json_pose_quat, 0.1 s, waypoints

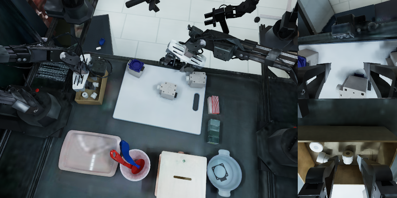R -151 -307 28, -1 26 -97, -100 -6 0, 31. L -255 19 88, -10 -30 -95, 15 94 -32, 60. Camera 153 -24 769, -34 -5 -94, -15 99 0
{"right": {"position": [-0.151, -0.307, 0.028], "rotation": [0.090, -0.723, 0.678, 0.095], "gripper": 0.031}, "left": {"position": [-0.255, 0.019, 0.088], "rotation": [0.039, -0.081, -0.983, 0.157], "gripper": 0.060}}

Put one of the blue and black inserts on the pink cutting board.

{"right": {"position": [-0.152, -0.305, 0.030], "rotation": [0.091, -0.725, 0.677, 0.093], "gripper": 0.032}, "left": {"position": [-0.265, 0.027, 0.099], "rotation": [0.041, -0.123, -0.980, 0.152], "gripper": 0.061}}
